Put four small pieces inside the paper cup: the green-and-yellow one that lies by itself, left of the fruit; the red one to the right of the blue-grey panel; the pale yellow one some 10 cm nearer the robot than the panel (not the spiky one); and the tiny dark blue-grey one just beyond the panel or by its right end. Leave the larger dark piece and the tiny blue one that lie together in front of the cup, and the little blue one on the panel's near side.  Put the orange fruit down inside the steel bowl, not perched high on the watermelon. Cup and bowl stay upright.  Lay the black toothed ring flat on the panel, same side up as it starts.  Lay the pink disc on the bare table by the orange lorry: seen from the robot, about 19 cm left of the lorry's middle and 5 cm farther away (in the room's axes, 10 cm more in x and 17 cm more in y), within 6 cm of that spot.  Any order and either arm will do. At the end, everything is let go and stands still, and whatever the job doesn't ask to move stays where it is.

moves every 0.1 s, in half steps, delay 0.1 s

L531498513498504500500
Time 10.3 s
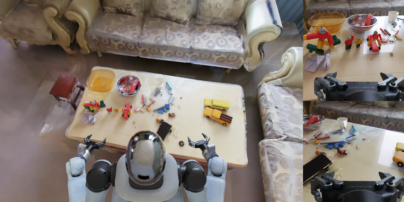C560 R574805360478557579596500526104e565766213 L408806359519561577597502474104e421767214

L561496527498508500500
L603492546496526501500e410510543
L622496555492538503500e340496574
L633502558491552506485
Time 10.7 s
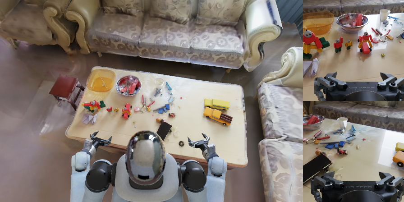C560 R574805360478557579596500526104e565766213 L418806364524563574595502468104e414769217

L636512553489560506485e255416687
L624524553488564512467e295414740
L622526553488566514475
L619526560490566516464
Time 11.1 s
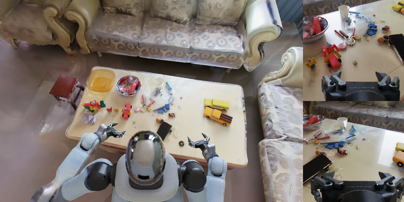C560 R574805360478557579596500526104e565766213 L446807375548569554574501433084e368756253

L624526565491570518476e483470772
L635532571491578522476e522470790
L645540582494588527487e569488805
L656548588495592531492e611494810
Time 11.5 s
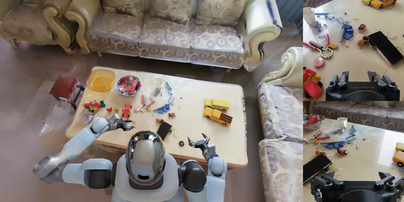C560 R574805360478557579596500526104e565766213 L468811383560573532547499412047e362754289

L661552594499592533500e650484802
L648550592503578532500e664476753
L620544580504554524500e656474677
L579538552502524512500
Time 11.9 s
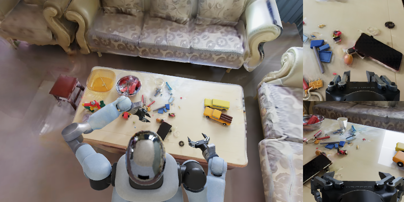C560 R574805360478557579596500526104e565766213 L502821396555583496490501401039e387755339

L554538534499508506500
L527522516
L507508507
L495502505
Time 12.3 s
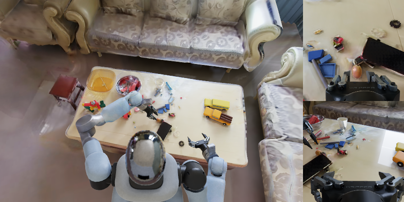C560 R574805360478557579596500526104e565766213 L513826401552585491482501402039e402755351

hold
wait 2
L508522499500500500505
L516544497500498500505
L521554493
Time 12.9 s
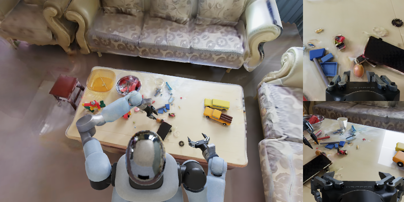C560 R574805360478557579596500526104e565766213 L513828403551585492483501401041e402755351

L519550491
L515534495
L512524496
L508512499500500500477
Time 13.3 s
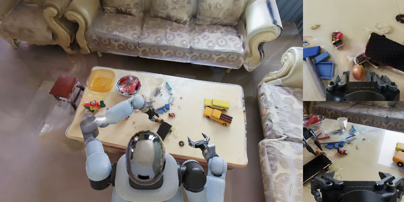C560 R574805360478557579596500526104e565766213 L516837402551585492483501401043e406759350

L504506497500500500477
L502504500502500500483
L502502500502500500494
L502502498
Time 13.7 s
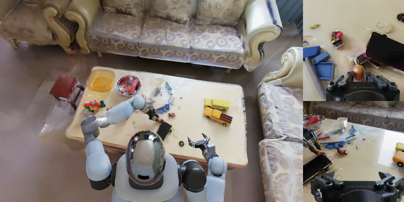C560 R574805360478557579596500526104e565766213 L516838402551585492483501401025e407760350

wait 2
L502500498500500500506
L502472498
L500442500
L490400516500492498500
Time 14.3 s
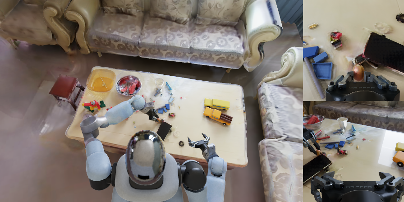C560 R574805360478557579596500526104e565766213 L516835401551586492483501401025e405758350

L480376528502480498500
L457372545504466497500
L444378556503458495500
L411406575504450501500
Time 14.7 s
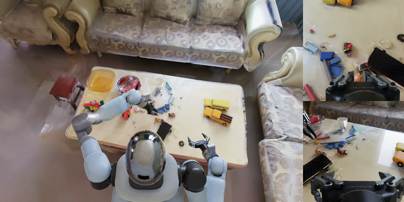C560 R574805360478557579596500526104e565766213 L511813407555584501502499400022e396745352

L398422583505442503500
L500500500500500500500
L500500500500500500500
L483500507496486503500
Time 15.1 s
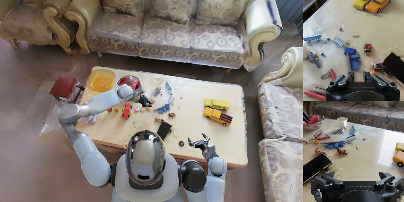C560 R574805360478557579596500526104e565766213 L502803415554583513523500403021e388720352

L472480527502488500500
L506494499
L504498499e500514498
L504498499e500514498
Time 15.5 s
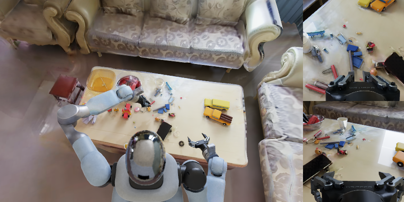C560 R574805360478557579596500526104e565766213 L499802417553584515529500404021e387721351

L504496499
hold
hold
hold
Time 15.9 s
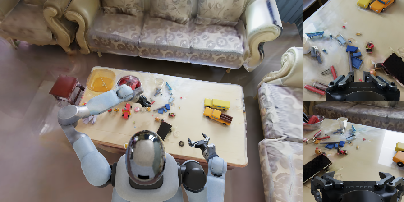C560 R574805360478557579596500526104e565766213 L499802417553583515529499404021e387722351

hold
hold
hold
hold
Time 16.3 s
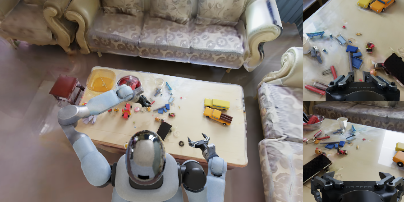C560 R574805360478557579596500526104e565766213 L499802417553583515529499404021e387722351

L510512488500508500514
L522524474500514502500
L528558463501534504514
L532582458501552504507e555486538
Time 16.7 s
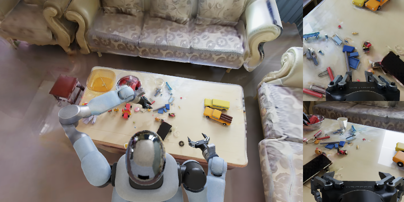C560 R574805360478557579596500526104e565766213 L503805414554584511520500402033e389723353

L523594468501550506509e563494540
L519588477503546506507
L517566481500530502500
L516550483500516502500
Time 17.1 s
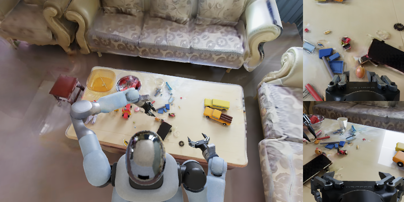C560 R574805360478557579596500526104e565766213 L509821406553585493485501401043e400723360

L507524493500506502500
L503508495
hold
hold
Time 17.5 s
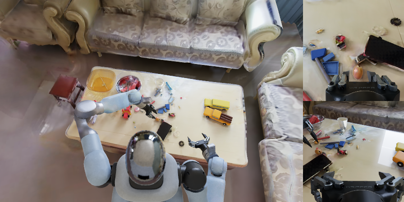C560 R574805360478557579596500526104e565766213 L511826404551585490480501402043e404725361

hold
L506522499500506500500
L514546498500512500500
L515556494500510500500
L514552496500506502500
L512536498
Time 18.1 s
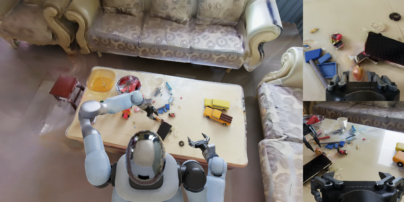C560 R574805360478557579596500526104e565766213 L513834403551585487474501403043e409729363

L512524498e510526498
L504512499500500500477e501520496
L504504499500498498477
L502500502500500498483
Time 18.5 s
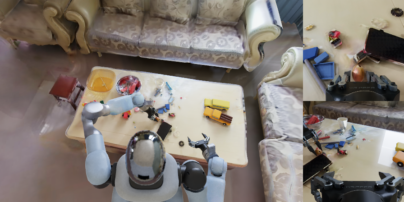C560 R574805360478557579596500526104e565766213 L515838403550586487473501404032e411733363

L500500500500500500494
L502500500500500500495
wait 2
L502474500500500500506
L502448500
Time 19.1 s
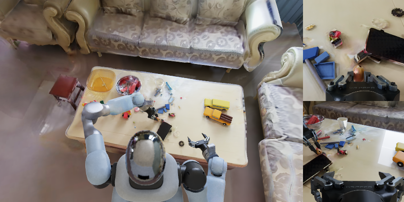C560 R574805360478557579596500526104e565766213 L515838403550586487473501404025e410733363

L484420513502494498500
L467410522502486498500
L433406535500468498500
L418404544499456496500e398476447
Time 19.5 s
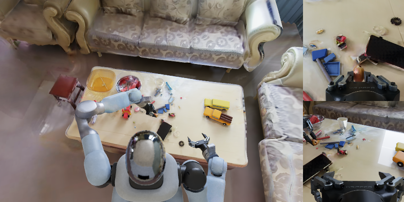C560 R574805360478557579596500526104e565766213 L510823406551585491482501402025e402726360

L399418553501444496500e394490434
L402428556501438494500
L400444557499436496500
L401452565501434496500
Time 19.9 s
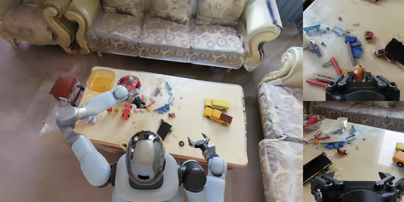C560 R574805360478557579596500526104e565766213 L491809417553584511519501402025e384723349

L404468570501434496500
L405478574501434496500
L404490584502432500500
L407498592502432500500e502500502
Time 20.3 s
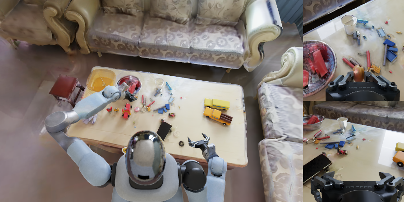C560 R574805360478557579596500526104e565766213 L467801436541582540569501427025e376721341

L417510602502434500500
L423518612504434499500
L437532613504442497500
L447540610502450498500
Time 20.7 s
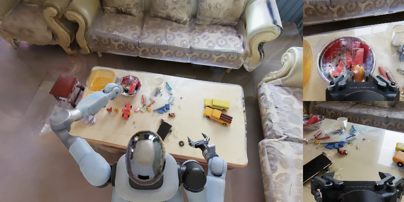C560 R574805360478557579596500526104e565766213 L452802454520581555593502463025e379723344

L456542602500458500500e574518555
L465542595500466500500e577516552
L470550580500482502500
L476560567500492500500
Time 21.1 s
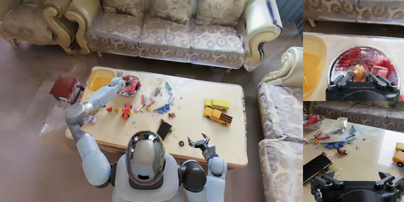C560 R574805360478557579596500526104e565766213 L444811476504580559600500492025e395729356

L480574552
L485576545
L488568536
L487558532
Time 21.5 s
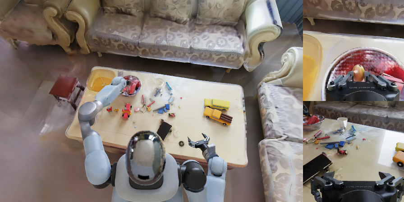C560 R574805360478557579596500526104e565766213 L443823486504581559600500494025e407734361

L488542524
L489532518
L488518512500498502514
L491508506500498502514
